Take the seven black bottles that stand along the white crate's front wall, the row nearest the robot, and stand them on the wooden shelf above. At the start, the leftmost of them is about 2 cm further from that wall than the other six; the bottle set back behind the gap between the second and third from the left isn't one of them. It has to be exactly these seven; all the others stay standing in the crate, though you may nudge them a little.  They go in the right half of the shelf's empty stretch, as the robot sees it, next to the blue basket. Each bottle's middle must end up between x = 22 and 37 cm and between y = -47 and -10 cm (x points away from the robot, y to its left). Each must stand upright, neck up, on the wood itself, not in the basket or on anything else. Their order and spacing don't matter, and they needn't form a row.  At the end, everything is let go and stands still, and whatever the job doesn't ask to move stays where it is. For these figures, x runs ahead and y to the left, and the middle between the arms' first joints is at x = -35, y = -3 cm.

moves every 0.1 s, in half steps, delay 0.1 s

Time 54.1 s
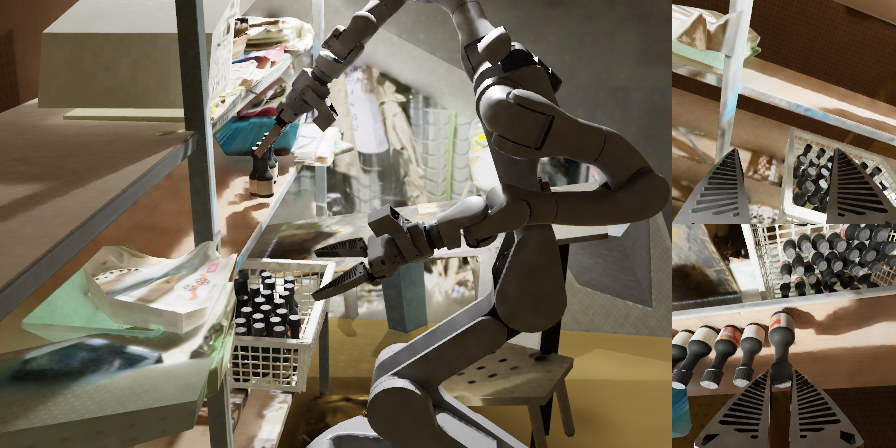C520 R449629737439578514478501402025e558533784 L487663623409541513499469595119e651615613

R478502515
R478506513
R478508515
R482506513e493516505
R485504510e495514505
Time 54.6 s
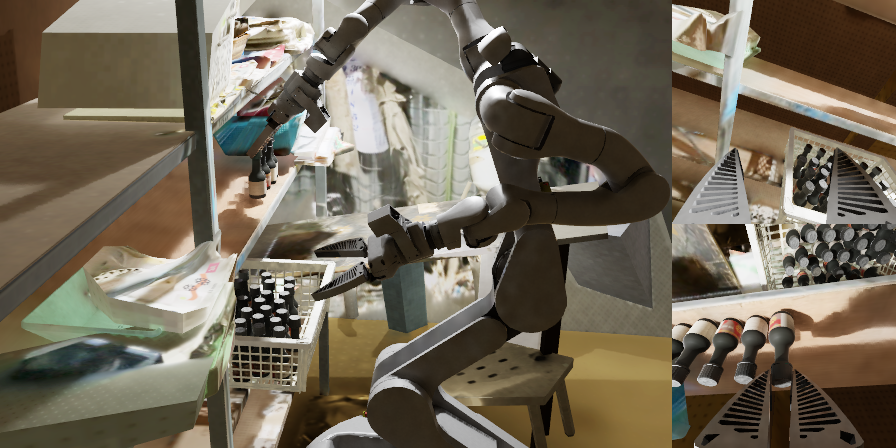C520 R444631741439578514478501402025e556534784 L487663623409541513499469595119e651615613

R489506506
R492506503
R492506501
R494506501
R494506501
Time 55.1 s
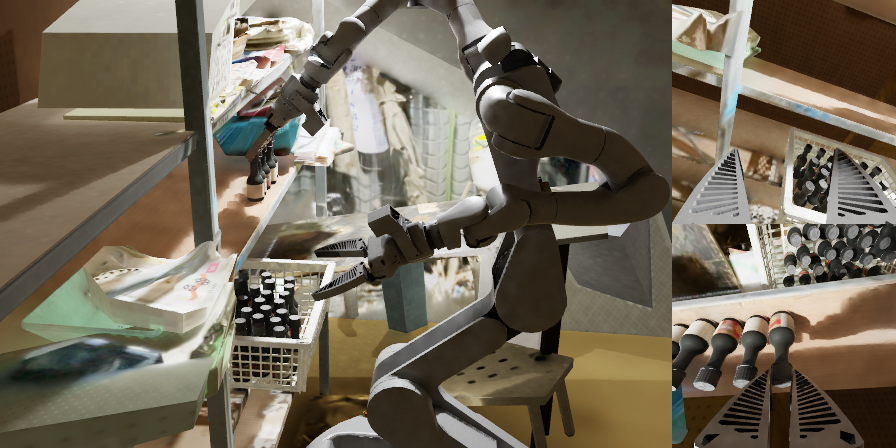C520 R443633742439578514478501402025e555536785 L487663623409541513499469595119e651615613

R496502501
hold
hold
hold
R498500500500500500514
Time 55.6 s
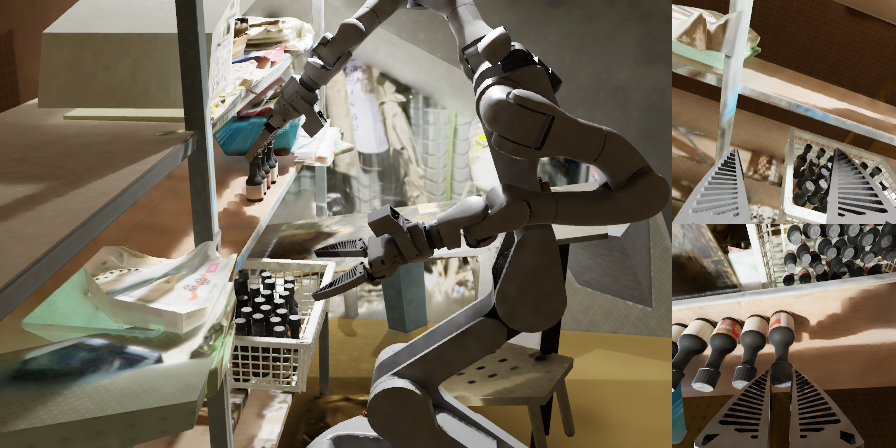C520 R443634742439578514478501402025e555537785 L487663623409541513499469595119e651615613

R498500500500500500513
R498500500500500500510
hold
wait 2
R514498498
R527498494500500502500
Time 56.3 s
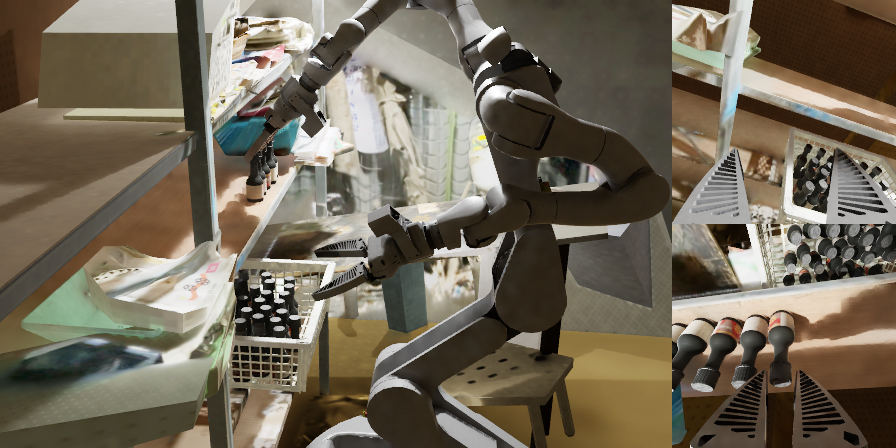C520 R443634742439578514478501402036e555537785 L487663623409541513499469595119e651615613

R549492489
R564488483
R590492468
R609498455e535504518
R593524427e480496489
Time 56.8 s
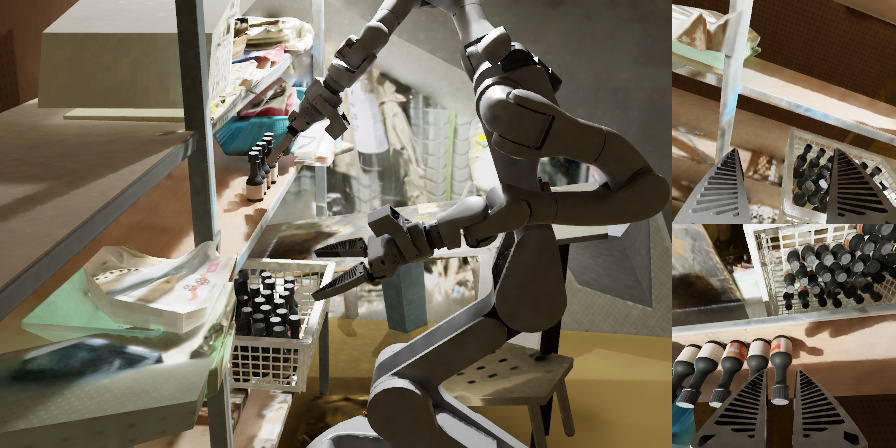C520 R460635737439578515478501402036e559536786 L487663623409541513499469595119e651615613

R568546404
R551576398500498498500
R539592398
R532596397501492496500e368520377
R532598395503486495500e385528368
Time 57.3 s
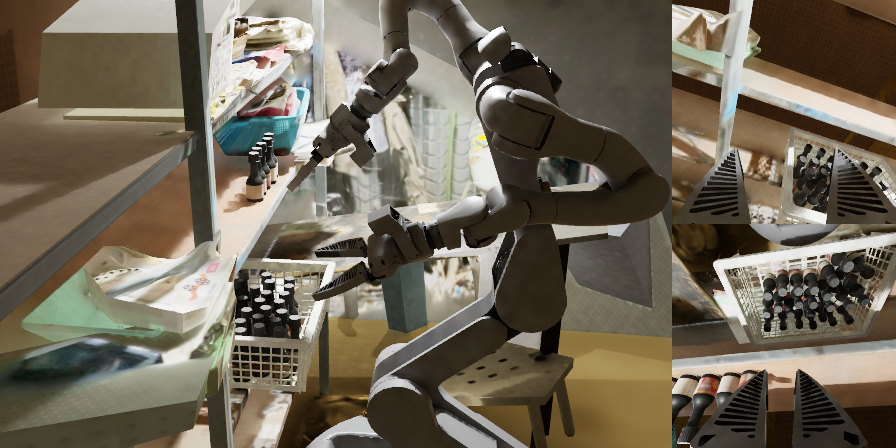C520 R472647713437577513479499402036e540538772 L487663623409541513499469595119e651615613

R523590390502482498500
R523590388502480498500
R521592388500478500500e438558381
R522594392500476500500e452562383
R522604410502480500500
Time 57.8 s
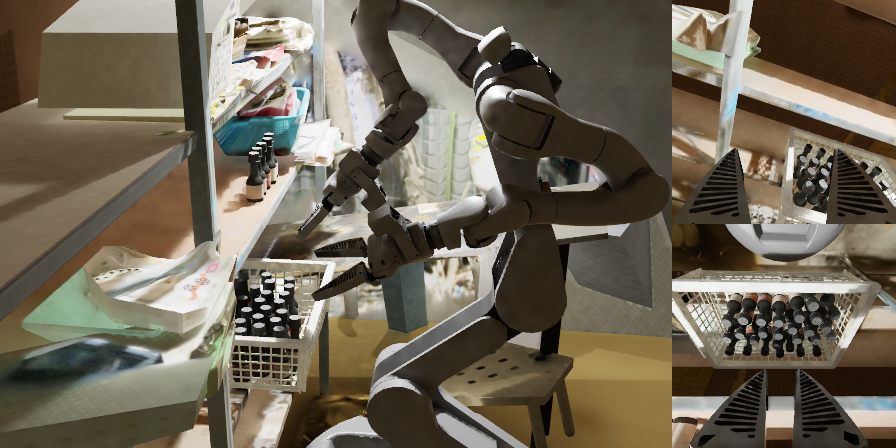C520 R477669686436577503495500400036e519549744 L487663623409541513499469595119e651615613

R521612418502482498500
R520610439500486498500
R516604457498490500500
R515584474
R514566482
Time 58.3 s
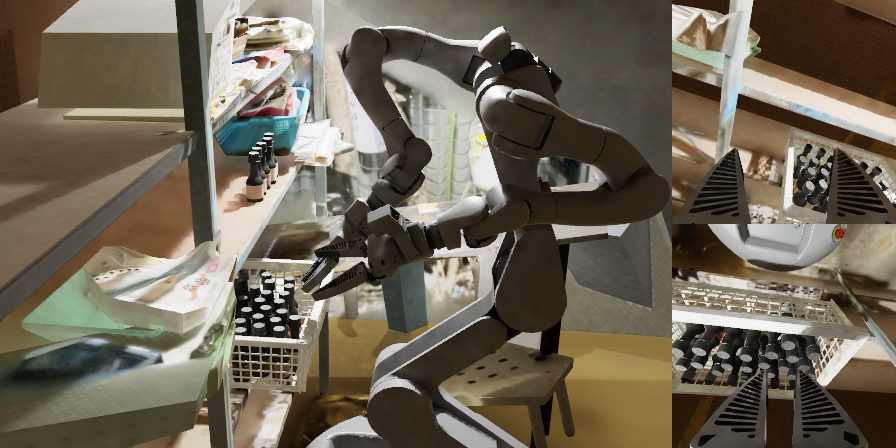C520 R480694672436577497506501400036e513568726 L487663623409541513499469595119e651615613

R507544489e497554506
R505528491e498544516
R505516503
R503506504
hold
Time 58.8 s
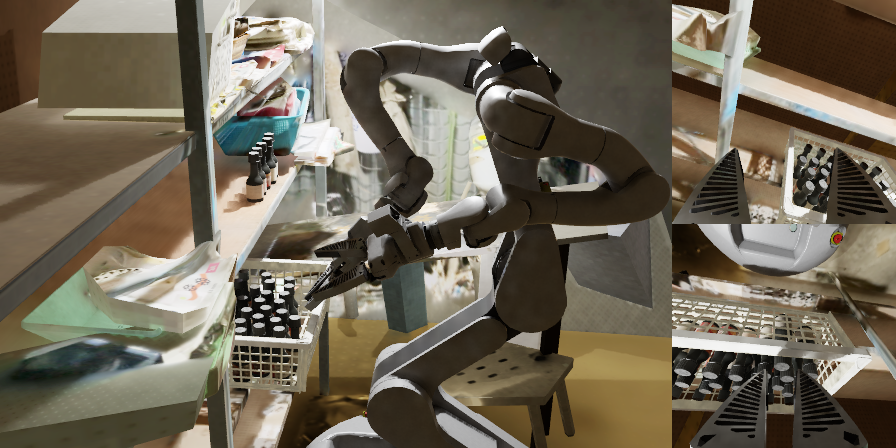C520 R482703670436577496507500400036e513579725 L487663623409541513499469595119e651615613

hold
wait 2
R480516501
R464530499
R461532497500502498500
R472526500
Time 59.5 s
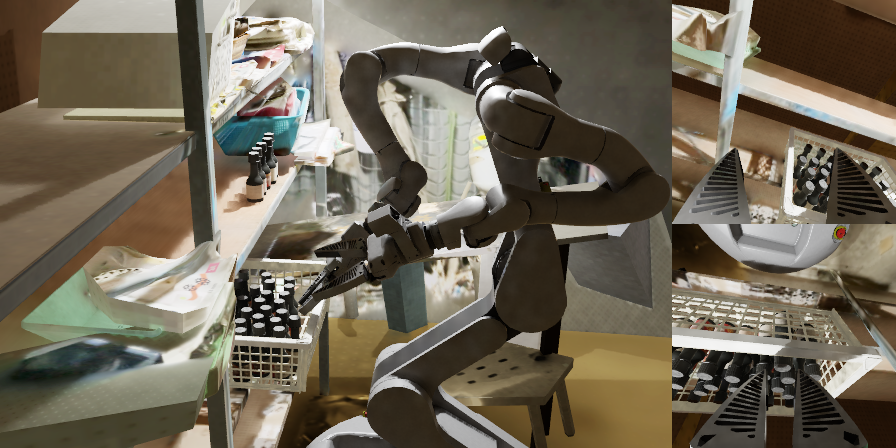C520 R477706670436577496507500400036e513581727 L487663623409541513499469595119e651615613

R482524500
R490522499e502530516
R494522501e502530516
R494518503
R496512499
